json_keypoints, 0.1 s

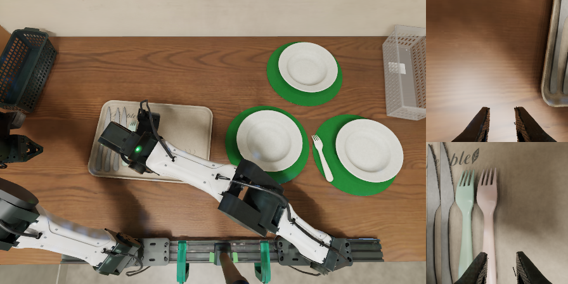R 310 239 70, 46 24 -85, -7 -95 -31, 23. L 269 523 122, 27 -25 -93, 0 -97 26, 22. Camera 63 34 785, 33 -1 -95, 0 -100 1
{"right": {"points": [254.7, 209.3, 172.6, 311.8, 259.1, 77.1, 308.7, 218.1, 63.7]}, "left": {"points": [236.6, 552.8, 233.7, 269.3, 503.1, 127.4, 269.2, 543.5, 116.7]}}

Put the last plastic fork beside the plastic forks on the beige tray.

{"right": {"points": [245.7, 154.1, 210.3, 302.9, 205.2, 115.5, 301.8, 164.0, 102.6]}, "left": {"points": [236.6, 552.9, 233.7, 269.4, 503.5, 127.3, 269.3, 543.2, 116.8]}}
